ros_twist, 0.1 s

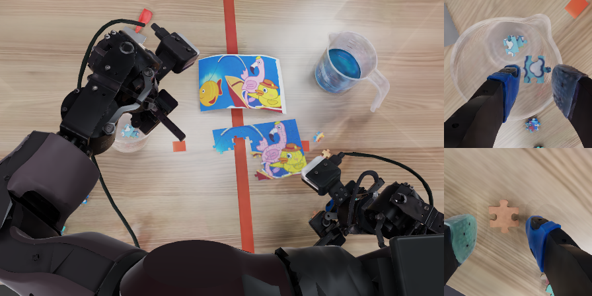R 161 -121 12, 16 15 -98, 65 -76 0, 33. L 306 170 120, 15 -15 -98, -73 -69 -1, 22. Camera 2 199 853, 31 -18 -93, -6 -98 17

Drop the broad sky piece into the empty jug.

right_twist: {linear: {x: 0.000, y: 0.000, z: 0.000}, angular: {x: 0.00, y: 0.00, z: 0.00}}
right_gripper: {position: 0.032}
left_twist: {linear: {x: 0.012, y: 0.044, z: -0.030}, angular: {x: 0.00, y: 0.00, z: 0.00}}
left_gripper: {position: 0.019}
